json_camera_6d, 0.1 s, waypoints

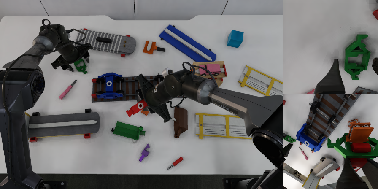R 8 30 766, -41 27 87, 56 83 1, 26. L -259 -126 946, 10 31 94, 86 -50 8, 65. Camera 845, -1 -38 -92
{"right": {"position": [0.008, 0.030, 0.766], "rotation": [0.725, -0.488, 0.486, 0.556, 0.831, 0.005], "gripper": 0.026}, "left": {"position": [-0.259, -0.126, 0.946], "rotation": [-0.494, -0.808, 0.320, 0.864, -0.498, 0.077], "gripper": 0.065}}

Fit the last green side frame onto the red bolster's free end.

{"right": {"position": [0.008, 0.029, 0.765], "rotation": [0.727, -0.488, 0.484, 0.552, 0.834, 0.011], "gripper": 0.000}, "left": {"position": [-0.256, -0.121, 0.947], "rotation": [-0.486, -0.809, 0.331, 0.868, -0.490, 0.078], "gripper": 0.066}}
